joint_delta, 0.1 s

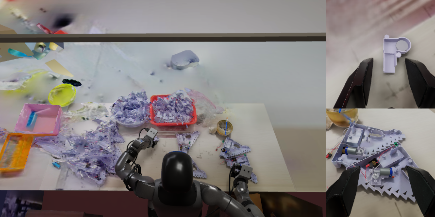R joints 60 -68 -12 -24 74 -26 -12, 164 -360 87, 85 -26 -46, -29 -96 1, 58. L joints -47 57 -33 -3 -69 62 10, 325 139 14, 47 -29 -84, -50 -86 2, 40. Camera -120 45 1102, 54 3 -84, 5 -100 -1

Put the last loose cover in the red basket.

R500500500500500500500501 L501499498500502498499460
